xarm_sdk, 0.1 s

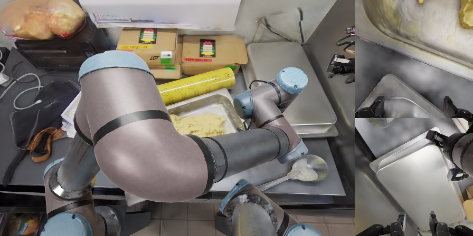R 434 -431 338, 44 -20 -88, 41 91 0, 40. L 414 -314 43, 2 -9 -100, 75 66 -5, 88. Camera 81 2 769, 43 4 -90, 4 -100 -3
right.set_servo_cartesian([433.7, -430.8, 337.6, -180.0, 28.9, 155.9])
right.set_gripper_position(385)
left.set_servo_cartesian([414.4, -313.6, 42.7, -177.3, 4.8, 131.6])
left.set_gripper_position(850)

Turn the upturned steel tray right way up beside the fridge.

right.set_servo_cartesian([433.6, -430.9, 337.4, -180.0, 28.9, 155.9])
right.set_gripper_position(390)
left.set_servo_cartesian([424.0, -314.0, 71.4, -175.2, 4.2, 132.3])
